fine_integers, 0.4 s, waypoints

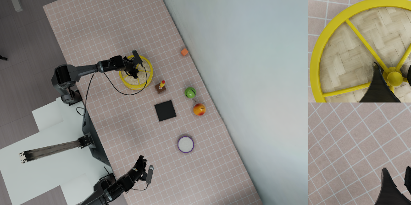R 265 -268 127, 41 5 -91, -56 -77 -30, 24. L 446 271 117, 34 1 -94, 9 -100 2, 37. Camera 407 -88 1199, 5 11 -99, 91 -42 0
26522,-26787,12733,-27323,9628,-5554,2356,44593,27052,11707,30882,1404,5439,3673

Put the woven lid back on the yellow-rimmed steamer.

26617,-26713,12676,-27330,9512,-5591,2386,40124,26894,15707,30932,1416,5306,3758
